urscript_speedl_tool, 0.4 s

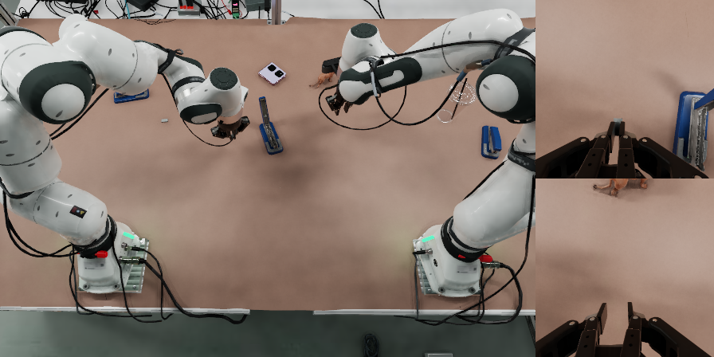R 252 1046 742, 1 100 -1, 95 0 31, 32. L -132 1064 649, -3 99 11, 93 -1 38, 10. Camera 1137, -1 91 42, 100 1 0

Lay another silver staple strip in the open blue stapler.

speedl(in_tool([0.000, 0.000, 0.000, 0.00, 0.00, 0.00]), a=5) # right
rq_move(163) # right
speedl(in_tool([-0.060, 0.134, -0.012, -0.02, -0.15, 0.06]), a=5) # left
rq_move(255) # left
